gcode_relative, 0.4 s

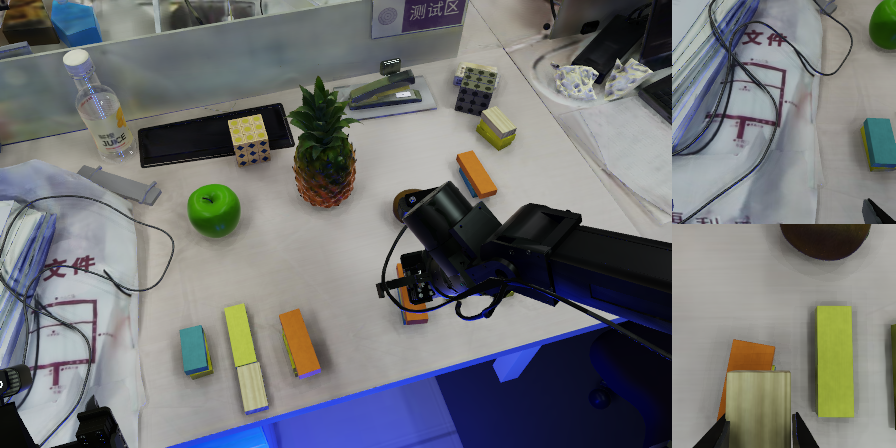R 326 -162 86, 50 0 -87, 0 -100 0, 29. L 234 285 164, 82 1 -57, 1 -100 0, 87. Camera 3 52 720, 56 -15 -82, -27 -96 0

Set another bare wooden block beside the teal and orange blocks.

T1 G91 G1 X-44.4 Y64.8 Z-32.5 A-0.1 B-0.3 C1.1 S15.1
T2 G91 G1 X0.0 Y0.0 Z0.0 A0.0 B0.0 C0.0 S87.6
